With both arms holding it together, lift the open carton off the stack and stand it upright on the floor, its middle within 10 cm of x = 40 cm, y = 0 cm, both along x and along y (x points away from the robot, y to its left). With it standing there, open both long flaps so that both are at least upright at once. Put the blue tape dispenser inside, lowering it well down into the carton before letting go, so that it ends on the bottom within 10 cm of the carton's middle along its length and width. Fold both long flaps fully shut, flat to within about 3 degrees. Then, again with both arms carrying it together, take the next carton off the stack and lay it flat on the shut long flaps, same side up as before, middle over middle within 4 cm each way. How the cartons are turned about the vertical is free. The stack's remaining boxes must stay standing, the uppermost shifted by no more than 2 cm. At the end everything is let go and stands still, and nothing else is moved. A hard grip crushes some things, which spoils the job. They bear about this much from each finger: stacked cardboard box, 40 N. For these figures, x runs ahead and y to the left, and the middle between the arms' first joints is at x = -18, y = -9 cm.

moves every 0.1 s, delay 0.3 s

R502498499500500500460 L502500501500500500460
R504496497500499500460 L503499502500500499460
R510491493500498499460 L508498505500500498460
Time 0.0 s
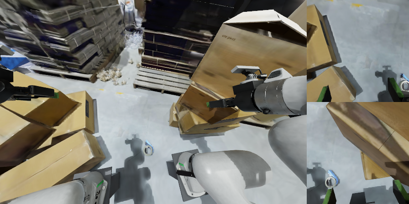C556 R582584306494589545599498517087e587571164 L399581301494587548598497517087e441539156

R514488490501498498460 L512497507500501497460
R519482487501497498460 L517496509500501496460
R522480484501496498460e492504498 L519495510500501495460
R524477483500496498460e492500499 L520494511500501495460
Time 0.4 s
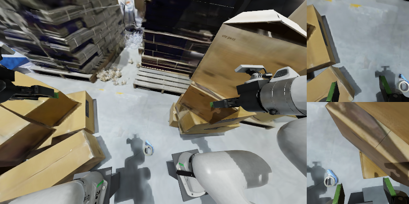C556 R585581304494589545598497518058e587572164 L401581302496587549598495517061e440538156

R524477483500496497467 L520494512500501495463
R521480485500496498478 L518495510500500495472
R521480487501496498488 L518495510500500495481
R523479486501495498500e496494501 L519495511500501495491
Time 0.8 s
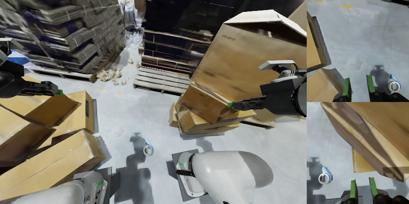C556 R593573298495588547597493523017e585574163 L408579306502587549598489515023e437536158

R524477484501495498500e492491502 L521495512500501495500
R516486489 L513497508500501497500
R516486492500498498500 L514496509500501497500
R520484493500496498500 L519494511501501495500
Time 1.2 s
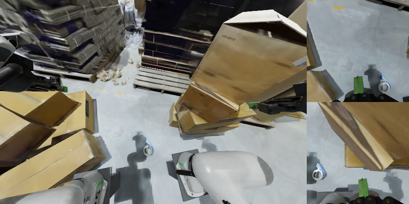C556 R602564292495587548595489529000e586574163 L416577310509587549597482515000e434533160

R524479491500496499500e501485505 L522494513500501494500
R524481493500495499500e503481506 L522494514500501494500
R527482497500495498500 L524493515500501494500
R521487497500496499500 L520494512501501495500
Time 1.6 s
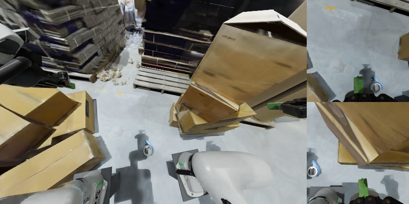C556 R610557288495587549593487533000e584570164 L423575313515586549596476513000e432531163

R522487501500496500500 L521495512500500495500
R525487506500495500500e514481510 L524494514501500493500
R532486511500495501500e517475514 L533491519501502492500
R531488515499495501500 L532492520500502492500
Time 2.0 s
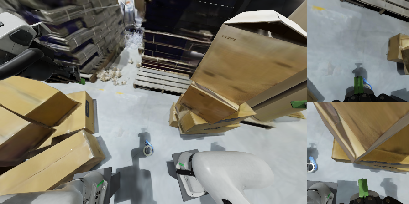C556 R619550287493587549591485539000e587564166 L431573318522584549594469512000e428527168

R528490518500495501500 L530492518500501492500
R529491518500495501500 L530491517501501492500
R530492518500494501500 L531492517501501492500
R529491519499495501500 L531492517500501492500
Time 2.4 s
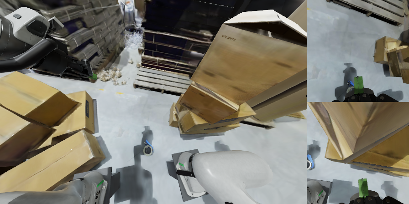C556 R631545291489587549588486545000e593556171 L444570325532581549590458510000e425523173

R529491519500495501500 L531491519500501493500
R528491518500495501500 L532491518501502493500
R526492519500495501500 L532491518501502492500
R525493521500494501500 L531492517500501492500
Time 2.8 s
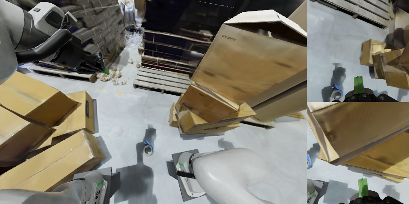C556 R643542299484586548585487551000e603548179 L456567331542577549585448508000e423520181

R523494524500494501500 L530492518500501492500
R522495525500495502500 L531491517500501493500
R519496526500495502500 L531491517501502492500
R517496528500495502500 L531491517501501492500
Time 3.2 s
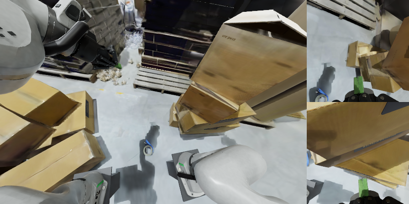C556 R654539308479586547580488558000e613542189 L470563339552571548579438507000e422516190

R515497530500495501500 L531492518501501492500
R515497531501494501500 L531492517500501493500
R513498532501494501500 L532491518500502493500
R514498532501495502500 L531491518501502493500
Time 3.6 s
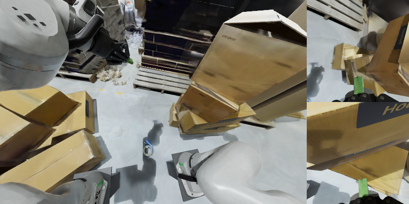C556 R661538320474585546576489563000e621538201 L483560345560565547571430505000e422514199

R514498532501495502500 L531491518501501492500
R514498531501494502500 L530491517501501492500
R514498531501494501500 L531491517501501492500
R514498532501495501500 L531491518500501492500
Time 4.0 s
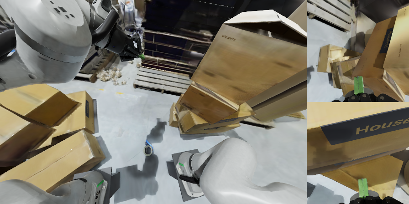C556 R666537331470584546572489568000e627536212 L495557351566559546565424504000e424512207

R513497530500495501500 L531492518500501493500
R513498527500495501500 L531490518501502493500
R511497523501496501500 L532490517501502492500
R510498520501497501500 L532492517501501492500
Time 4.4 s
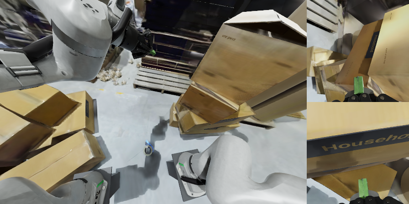C556 R671537345465582545567489573000e633535227 L507554357573551545556417503000e428512217

R508499515 L531492517501501493500
R507499514500497500500 L532491516501501493500
R504499509 L532491516501501492500
R503499505 L532492517501501492500
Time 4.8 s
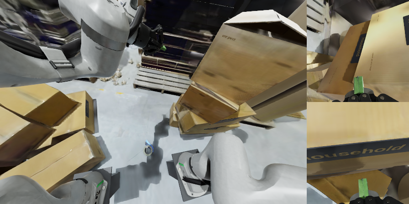C556 R675537354461581544563489577000e637537241 L520550364579543544547412501000e432512226

R502500501 L532492516501501492500
L532491516501501493500
L532491516501501493500
L533491517501501493500
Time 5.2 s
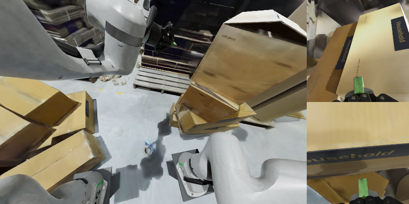C556 R677536357460581543562489578000e638538248 L533547370584534542538407500000e438515235

L532491517501501492500
L532491516501500492500
L532491516501500492500
L533491516501501493500
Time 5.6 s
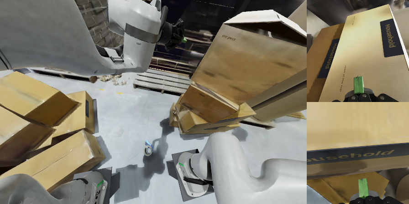C556 R677536357460581543562489578000e638538248 L548544376588524541527404499000e445519245

L532492517501501493500
L531491517501501493500
L532491515501501492500
L533490516501501492500
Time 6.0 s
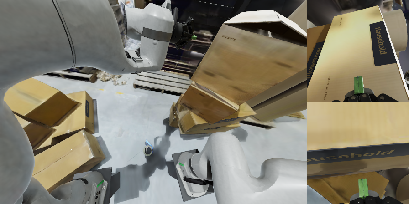C556 R677536357460581543562489578000e638538248 L559541381590515540518402498000e451524253

L530492516501500493500
L525492514500500494500
L517494509500500496500
L513495507501500497500
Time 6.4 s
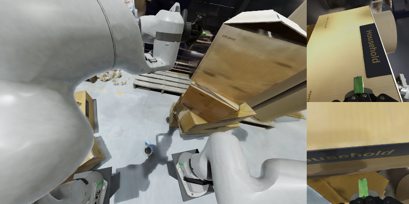C556 R677536357460581543562489578000e638538248 L572538387592505538507400497000e458533261

L512496507500500497500
L513497506500500497500
L509498505
L506498504500500498500
